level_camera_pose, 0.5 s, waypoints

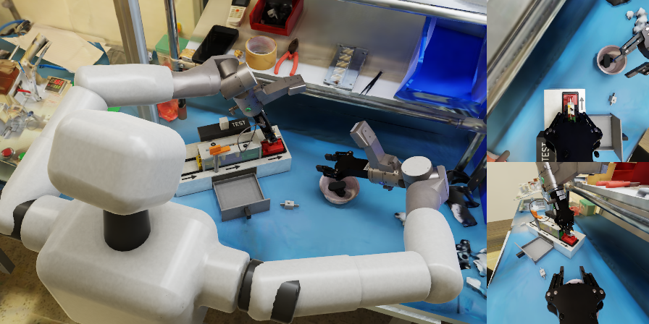R 220 987 789, -73 45 52, 58 0 81, 39. L 82 990 888, 39 91 11, 29 0 -96, 15. Camera 1108, 0 78 63, 100 0 0
R555747447427545552558500581039 L521748472539591511529500404015

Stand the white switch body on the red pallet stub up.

L520751472539591511528499404053
